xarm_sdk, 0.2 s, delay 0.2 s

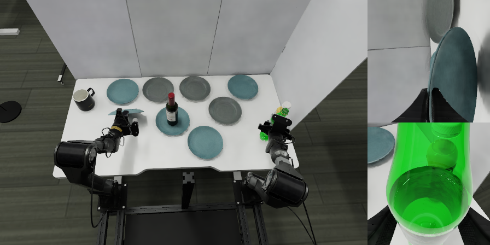R 267 -437 157, 76 -35 -54, -42 -91 -1, 60. L 347 258 150, 92 -12 -38, -38 6 -92, 3. Camera -197 16 1032, 49 -3 -87, -3 -100 2
right.set_servo_cartesian([267.3, -437.1, 156.5, -179.4, -57.0, -25.5])
right.set_gripper_position(506)
left.set_servo_cartesian([347.3, 258.1, 149.7, -112.5, 0.5, -97.9])
left.set_gripper_position(26)

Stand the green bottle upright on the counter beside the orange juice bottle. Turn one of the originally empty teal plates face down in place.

right.set_servo_cartesian([273.4, -440.1, 171.0, -179.6, -60.1, -25.3])
right.set_gripper_position(367)
left.set_servo_cartesian([352.5, 259.0, 158.8, -110.5, 0.2, -97.4])
left.set_gripper_position(0)
